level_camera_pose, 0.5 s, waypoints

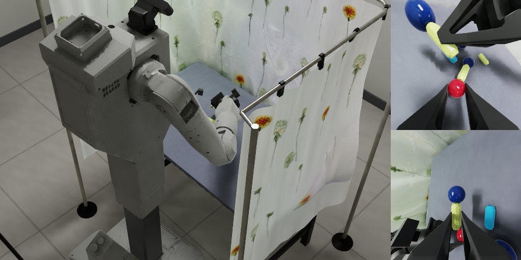R 103 1909 2031, -28 64 72, 58 71 -40, 18. L 37 1956 1993, 78 57 -27, 3 -46 -89, 33. Base. Head 0 57. Camera 1989, 0 72 70, 100 0 0
R526977758472564572558571460018 L509989748578557473503454411033 B500500500 E500500

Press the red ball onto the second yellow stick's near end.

R526977758472564572558571460003 L512986751575557465509439421018
